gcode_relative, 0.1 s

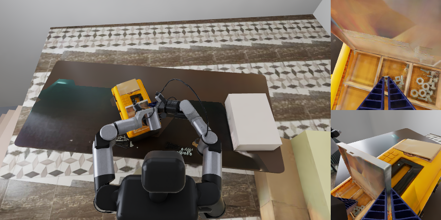R 603 88 283, 33 89 -30, 92 -38 -11, 8. L 526 151 211, 44 41 -80, 62 -78 -6, 7. Camera -93 -38 1390, 51 1 -86, 0 -100 -1

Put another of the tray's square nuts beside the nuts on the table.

T1 G91 G1 X0.0 Y0.0 Z0.0 A0.0 B0.0 C0.0 S2.9
T2 G91 G1 X-1.8 Y1.2 Z9.9 A0.1 B0.1 C-0.3 S1.0
